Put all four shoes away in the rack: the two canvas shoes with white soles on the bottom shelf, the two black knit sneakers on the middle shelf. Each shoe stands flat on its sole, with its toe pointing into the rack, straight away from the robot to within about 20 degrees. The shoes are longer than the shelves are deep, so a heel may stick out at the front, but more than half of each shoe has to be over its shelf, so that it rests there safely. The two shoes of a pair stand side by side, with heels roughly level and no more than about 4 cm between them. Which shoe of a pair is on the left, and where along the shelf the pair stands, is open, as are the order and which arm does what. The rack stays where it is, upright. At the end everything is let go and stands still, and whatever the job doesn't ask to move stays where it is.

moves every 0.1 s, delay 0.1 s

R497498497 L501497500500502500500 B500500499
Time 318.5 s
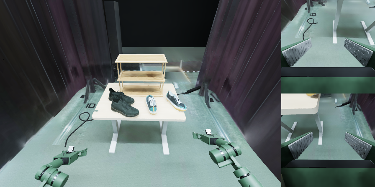C534 R609687394503567575600502495087e613641254 L393705374499570572600500501087e388644236 E500534

R494497495 L503494500499505500500
R486494490498501500500e509499498 L506487500498510501500
R480490484e510498498 L508481500498514501500
R474485479498500499500 L510475500497519501500
R467483473496500499500 L511470501496524502500
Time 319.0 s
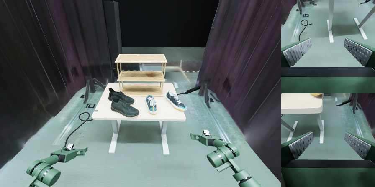C534 R601684388504569573600501494086e613641253 L397698374512572568598500482087e374639241 E500534

R462481472496500500500 L511468502496525503500
R461481471496500500500e488500501 L512467502496525503500
R461481470495499500500e490499504 L512468502497525503500
R462481470495498500500 L511468502497525503500
R460480471496498500500 L511468502497525503500
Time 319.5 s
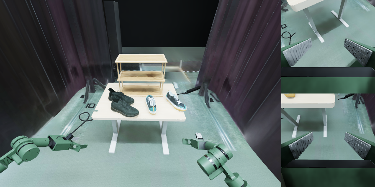C534 R581674371504575566600499495086e605642252 L405682374539578549578501437087e346619261 E500534

R461481471495498500500 L511468504498525504500
R461481471495498501500 L513469504499525504500
R460481471495497501500 L514468503499525504500
R460482470495497500500 L515469502499525505500
R461482471495497500500 L516469503500525505500
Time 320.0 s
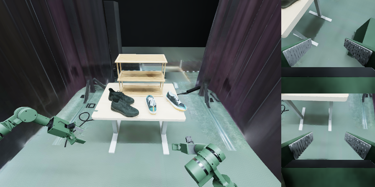C534 R560664353502582557600499499086e590640255 L412666373550584522537502407087e345602284 E500534

R461483471494496501500e472491510 L516470502501525505500
R460483471494496501500e472489510 L516470501501526505500
R462483472494496501500 L516471499502525505500
R463484473493496501500 L517472498503524504500
R470488479494497501500 L514478497503521504500
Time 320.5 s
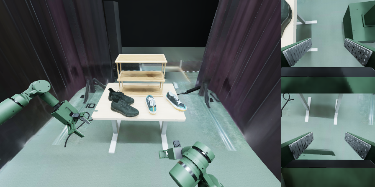C534 R539656337497589546600500506086e574635258 L421651372546589498488505401087e358588303 E500534

R476491484496498501500 L512482498504516503500
R485494489e495495509 L507489498503511502500
R491496493499499501500e503497511 L504493498501506501500
R497498498 L502497499
hold
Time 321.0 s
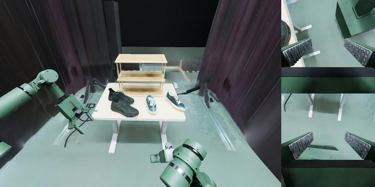C534 R529652330495591541600502510086e567631262 L425644371541591492465508407087e365581309 E500534

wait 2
B505501499
B510501499
B515502499
B518503499
B519503499
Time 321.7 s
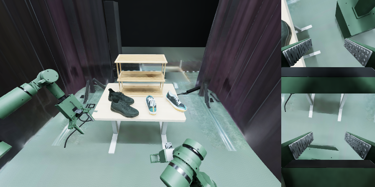C534 R529652330495591541600502510086e567630262 L425644371541591492465508407087e366581309 E500534

B519503498
B519503498
B519503498
B519503498
B520503499
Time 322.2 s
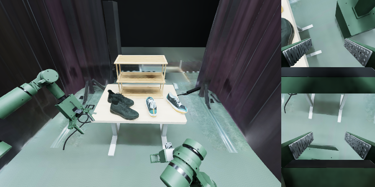C534 R529652330495591541600502510086e567630262 L425644371541591492465508407087e366581309 E500534

B520503499
B520503499
B519503498
B519503498
B519503498
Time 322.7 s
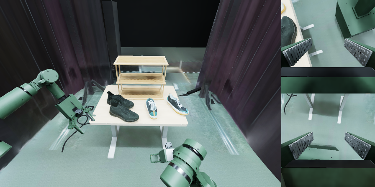C534 R529652330495591541600502510086e567630262 L425644371541591492465508407087e366581309 E500534

B519503498
B519503499
B519503499
B519502499
B520502499
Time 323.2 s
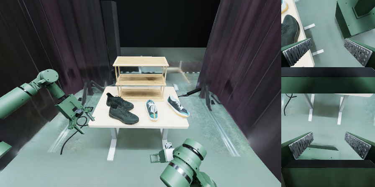C534 R529652330495591541600502510086e567630262 L425644371541591492465508407087e366581309 E500534

B520503498
B520503498
B520503498
B519503499
B519503499
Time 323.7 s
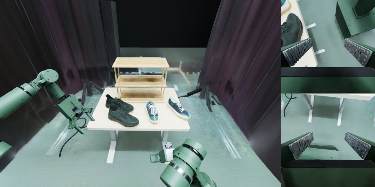C534 R529652330495591541600502510086e567630262 L425644371541591492465508407087e366581309 E500534

B519503498
B519503498
B519503498
B519503499
B519503499
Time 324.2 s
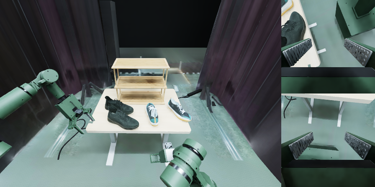C534 R529652330495591541600502510086e567630262 L425644371541591492465508407087e366581309 E500534

B520503499
B520503498
B520503498
B519503499
B519503498
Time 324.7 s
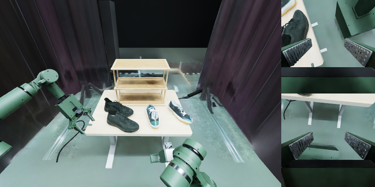C534 R529652330495591541600502510086e567630262 L425644371541591492465508407087e366581309 E500534

B519503498
B519503498
B520503499
B519503499
B519503499
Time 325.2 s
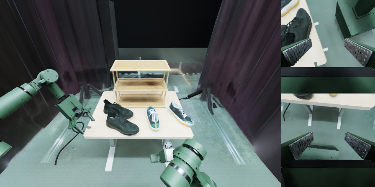C534 R529652330495591541600502510086e567630262 L425644371541591492465508407087e366581309 E500534

B519502498
B519502498
B520503498
B520503498
B520503499
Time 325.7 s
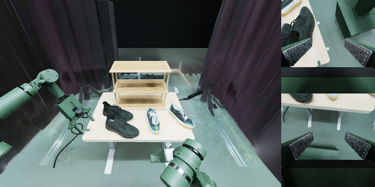C534 R529652330495591541600502510086e567630262 L425644371541591492465508407087e366581309 E500534

B520503499
B519503499
B519503499
B519503498
B519503498
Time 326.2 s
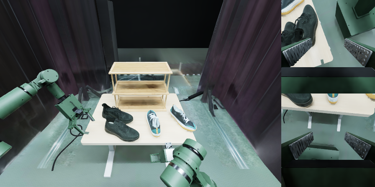C534 R529652330495591541600502510086e567630262 L425644371541591492465508407087e366581309 E500534

B519503498
B519503498
B519503499
B520503499
B520503499
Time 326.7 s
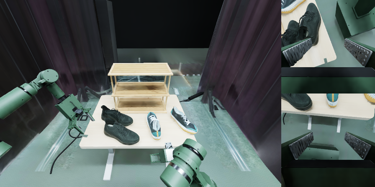C534 R529652330495591541600502510086e567630262 L425644371541591492465508407087e366581309 E500534

B520503498
B519503498
B519503498
B519503498
B519503499
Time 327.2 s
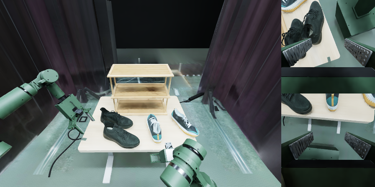C534 R529652330495591541600502510086e567630262 L425644371541591492465508407087e366581309 E500534

B519503499
B519503499
B519503498
B520503498
B520503498
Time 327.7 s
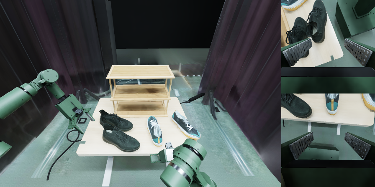C534 R529652330495591541600502510086e567630262 L425644371541591492465508407087e366581309 E500534

B520503498
B519503498
B519502499
B519502499
B519503499
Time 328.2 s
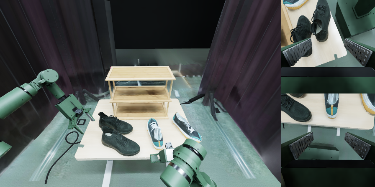C534 R529652330495591541600502510086e567630262 L425644371541591492465508407087e366581309 E500534

B519503498
B519503498
B519503498
B520503499
B520503499
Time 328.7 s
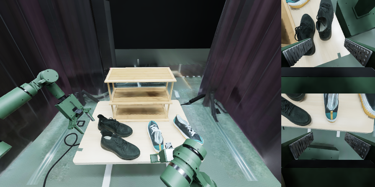C534 R529652330495591541600502510086e567630262 L425644371541591492465508407087e366581309 E500534

B520503499
B519503499
B519503498
B519503498
B519503498
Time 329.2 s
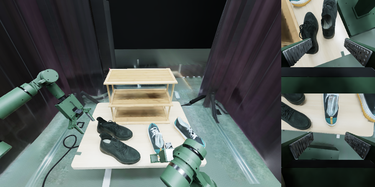C534 R529652330495591541600502510086e567630262 L425644371541591492465508407087e366581309 E500534

B519503498
B519503499
B519503499
B520503499
B520503498
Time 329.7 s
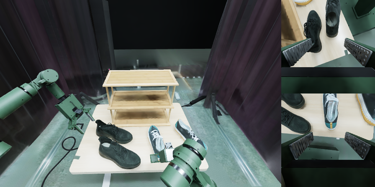C534 R529652330495591541600502510086e567630262 L425644371541591492465508407087e366581309 E500534

B520503498
B519503498
B519503499
B519503499
B519503499
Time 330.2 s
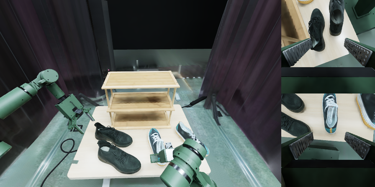C534 R529652330495591541600502510086e567630262 L425644371541591492465508407087e366581309 E500534

B519503498
B519503498
B519503498
B520503499
B520503499
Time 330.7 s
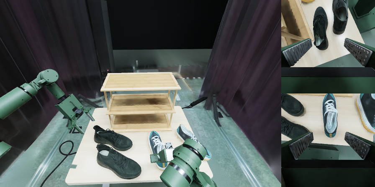C534 R529652330495591541600502510086e567630262 L425644371541591492465508407087e366581309 E500534

B520503498
B520503498
B519503498
B519503499
B514502499
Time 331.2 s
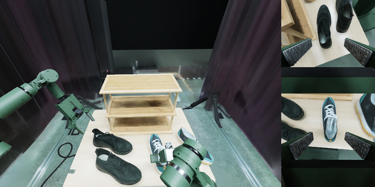C534 R529652330495591541600502510086e567630261 L425644371541591492465508407087e366581309 E500534

B509501499
hold
hold
hold
hold
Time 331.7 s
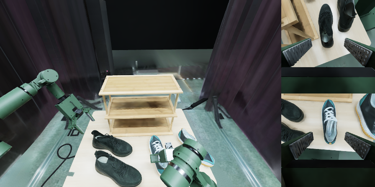C534 R529652330495591541600502510086e567630262 L425644371541591492465508407087e366581309 E500534

R501506501 L503505501
R502511501 L507510501
R503523504499501499500 L513523500500499501500
R503534507e520510496 L519534501500498501500
R503536508e522510496 L520537499
R502535509 L518538497
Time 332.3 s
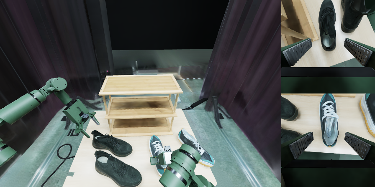C534 R530663332495591541600501509086e574634259 L432656372540591493466508406087e369587309 E500534

R501528507 L513531497
R501521506 L510523498
R500515505 L507516498
R500511503 L505512498
R500505501500500500460 L503506499500499500460
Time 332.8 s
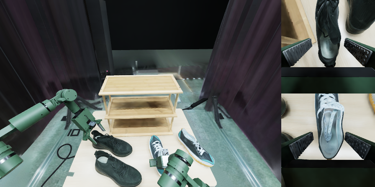C534 R530676336496591540600501509086e579637257 L438669371540591493467508406087e374594308 E500534

R501500500500500500460 L501500500500499500460
R500498500500500500460 L499498500500500500460
R500497500500500500460 L500497500500500500460
R500499500500500500460 L500498500500500500460
R500500500500500500460 L500499500500500500460
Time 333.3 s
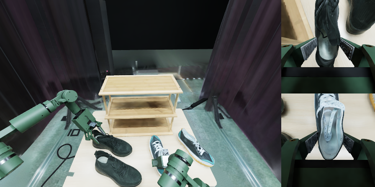C534 R530676336496591540600501509061e579637257 L438669371540591493467508406063e374594308 E500534

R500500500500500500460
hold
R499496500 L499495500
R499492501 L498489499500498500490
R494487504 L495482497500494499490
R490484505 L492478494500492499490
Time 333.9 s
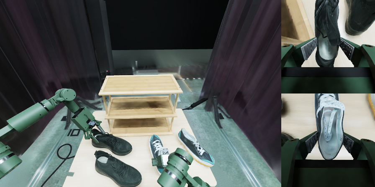C534 R530673337496592540600501509061e578636259 L437665370541591494470508405062e371594307 E500534

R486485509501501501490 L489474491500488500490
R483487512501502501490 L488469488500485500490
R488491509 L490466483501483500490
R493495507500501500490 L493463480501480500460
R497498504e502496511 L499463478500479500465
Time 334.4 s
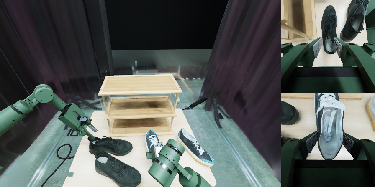C534 R523667341496591541600501507061e572632264 L433648363541591507499508400025e358595300 E500534

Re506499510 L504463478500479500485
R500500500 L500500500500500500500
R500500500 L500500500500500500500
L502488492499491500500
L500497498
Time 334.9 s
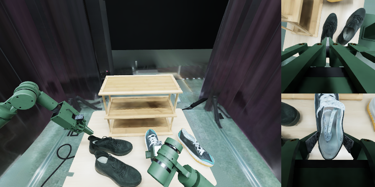C534 R523667342496591541600501506061e572631267 L433637357539591515520507402000e354595297 E500534

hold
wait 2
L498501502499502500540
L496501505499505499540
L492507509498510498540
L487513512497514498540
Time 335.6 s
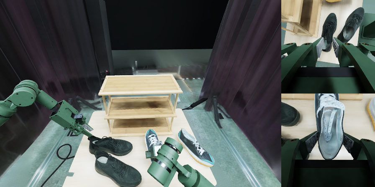C534 R523667342496591541600501506061e572631267 L432638358541591511514506401033e354594298 E500534

L488518513497513499540
L489523512497512499534
L493518507498508499518
L497510504499504499507
L499505502
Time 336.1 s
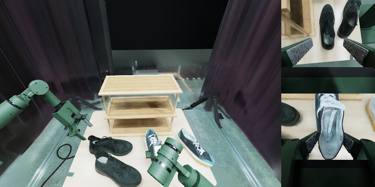C534 R523667342496591541600501506060e572631267 L426648364543590498493501400083e358592301 E500534

hold
hold
hold
L502504499
L505509499499500501500
L510520499
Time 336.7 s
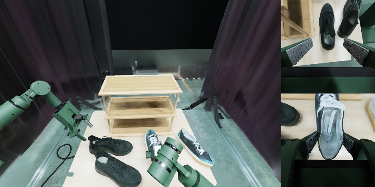C534 R523667342496591541600501506060e572631267 L427650364544590497492500400083e359594301 E500534

L514528499
L515531497
L515531497
L511525498
L508518498
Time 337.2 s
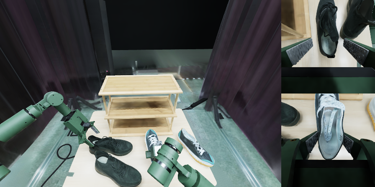C534 R523667342496591541600501506060e572631267 L434664363543590497493500400083e364600301 E500534

L507513499
L505510499
L502505499500499500460
L500500500500499500460
L500498500500500500460
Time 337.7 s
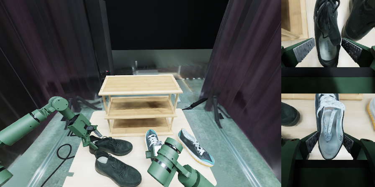C534 R523667342496591541600501506060e572631267 L437669363543590497493500400070e366603300 E500534

L500498500500500500460
L500499500500500500460
L500499500500500500460
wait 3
L500494500
L499488499500498500490
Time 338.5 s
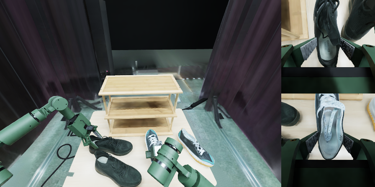C534 R523667342496591541600501506060e572631267 L437668363543590497493500400063e365603300 E500534

L496481496500494500490
L494476493500491500490
L494470489501488500490
L494464486501485500490
L497459483500483500490
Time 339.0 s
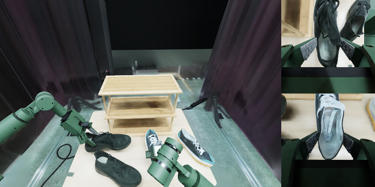C534 R523667342496591541600501506060e572631267 L434654359543590505511500401063e359602297 E500534

L502455481500483500490
L509454482501483500490
L514453483501483500490
L514460487501485500490
L514467492501487500490
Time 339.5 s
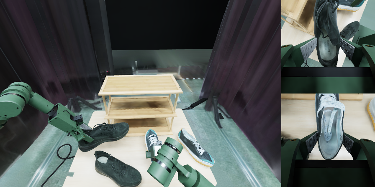C534 R523667342496591541600501506060e572631267 L438630349539590519544500410063e357598297 E500534

L510478496500491500490
L506488499500495500490
L503495499
hold
hold
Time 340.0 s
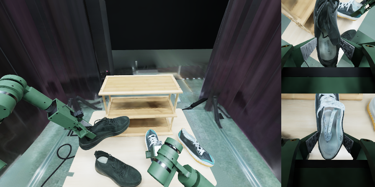C534 R523667342496591541600501506060e572631267 L442622347536590523555500416063e362594303 E500534

hold
R499500504 L502496501501497500490
R498500507 L504492500501495500490
R495500515501501500490 L510487503501490500490
R493500523502502500490 L514483507501485500490
R491499532 L520486517502481500490
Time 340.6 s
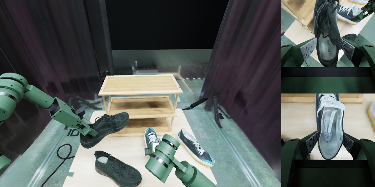C534 R521667347497591542600501505060e571628271 L445617348532590529566501424063e366591306 E500534

R489499539501502500490e498481529 L524491527502478500490
R490499542501503500490e498478532 L524497533501478500490
R492500545501503500490 L524500537501478500490
R492501540 L521501537501479500490e549498509
R494503534500502500490 L519501537500479500490e551499506
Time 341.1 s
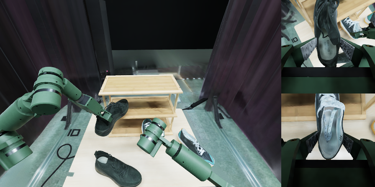C534 R515667369498590543600502501060e569618284 L456615365517589542591502459063e387585314 E500534

R496505527 L518503532499481500490
R497506522 L515504529500484500490
R498507515e500487511 L512505524501487500490e534500498
R499507509e502491509 L510506519500489500490e533503496
R501507505 L510508513499492500490
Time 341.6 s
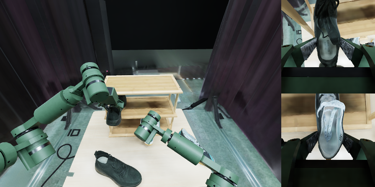C534 R513671381498590543600502500060e567609291 L464617382502589545600502491063e408584316 E500534

R501507502 L506507509500495500490
R501504501 L503507506500497500490
R500501500 L502508504e512509495
L501505502e510509495
L502503499
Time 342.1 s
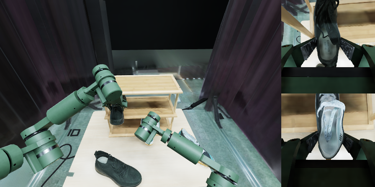C534 R513673382499590543600502499059e567609292 L467621386499589545600502499063e415585314 E500534

hold
hold
hold
R500501500500501500514 L500500500500499500514
R500501500500501500514 L500500500500499500514
R500497496500500500513 L500498496500500500513
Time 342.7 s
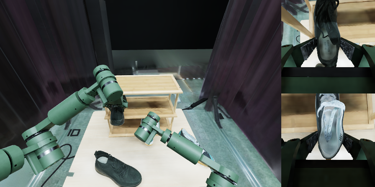C534 R513673382499590543600502499063e567609291 L467621386499589545600502499066e416585314 E500534

R500493491500500500506 L500495493500500500507
R501490486 L500492489
R502487481500502500500 L500490485e508507496
R505485477499507500500e504504499 L499489481500502500500e506510496
R508483475499510500500e503502500 L500488477500505500500
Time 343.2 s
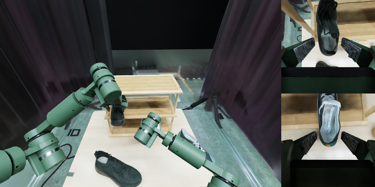C534 R514667374500590543600502496071e567612290 L467617380499589545600502498074e417587313 E500534

R515484478499516500508 L497492477500509499500
R519488479499523501508 L494496477500513499500
R521491483499526502513 L491503479500517500507
R523494486498527502509 L490508481500521500507
R523495489498528502506 L489511483499522500510
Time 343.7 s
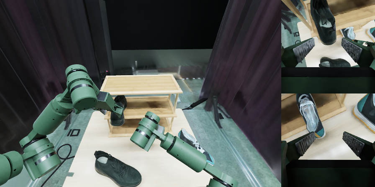C534 R525660363516591538590503456080e565611289 L464614367511589544596502472077e409594312 E500534

R523496490498529502500e497488508 L488513484499523499507
R524497491498529502500e500488510 L487514485499523499505
R526497493498528502500 L486515486499523500500e473518489
R525498493498528503500 L487516486500523500500e475517488
R524498494499529504500 L488517486499523499500
